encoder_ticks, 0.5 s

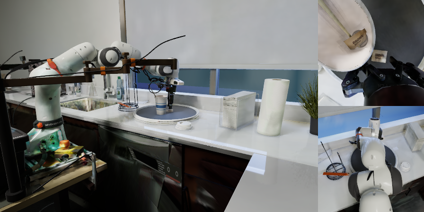R joints -10 59 -9 -53 10 107 28, 741 -187 47, -8 4 -100, 73 69 -3, 79. Camera -407 -1067 395, 74 63 -23, 65 -76 -2
1938,2717,1942,1445,2157,3270,2370,79

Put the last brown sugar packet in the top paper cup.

1929,2746,1951,1468,2164,3287,2350,78
